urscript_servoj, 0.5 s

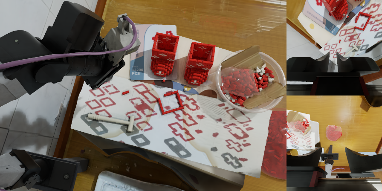R joints -12 85 110 -87 -4 -10, 272 -451 320, 48 -3 -88, -1 -100 2, 87. L joints -31 88 69 -44 3 18, 296 227 141, 37 -29 -88, -73 -67 -9, 25. Camera 132 49 639, 23 14 -96, 19 -98 -9
servoj([-0.2108, 1.4796, 1.9223, -1.5199, -0.0755, -0.1828]) # right
rq_move(0) # right
servoj([-0.5325, 1.5287, 1.2071, -0.7679, 0.0580, 0.3059]) # left
rq_move(182) # left

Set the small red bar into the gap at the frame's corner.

servoj([-0.5879, 1.6170, 1.1538, -0.6399, 0.1075, 0.4190]) # left
rq_move(184) # left
